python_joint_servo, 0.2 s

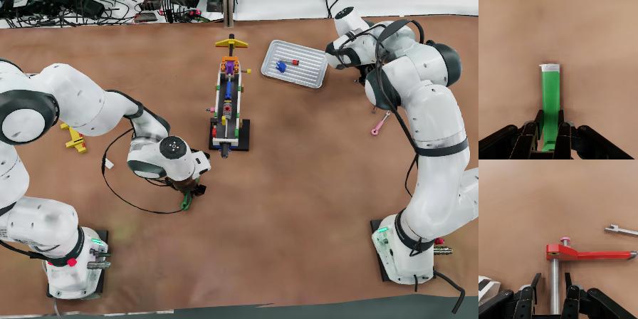R joints 25 51 -23 -89 -12 117 131, 620 -562 20, -25 -52 -82, -90 44 -1, 36. L joints -10 20 -44 -152 48 161 -79, 180 172 16, 1 0 -100, -32 -95 0, 23. Camera -271 20 1221, 43 -2 -90, -4 -100 0
right.servo_j([0.438, 0.890, -0.398, -1.547, -0.211, 2.038, 2.294])
right.gripper.move(0.036)
left.servo_j([-0.180, 0.352, -0.763, -2.653, 0.838, 2.805, -1.376])
left.gripper.move(0.023)

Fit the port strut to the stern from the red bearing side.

right.servo_j([0.434, 0.879, -0.398, -1.580, -0.212, 2.065, 2.288])
right.gripper.move(0.037)
left.gripper.move(0.000)
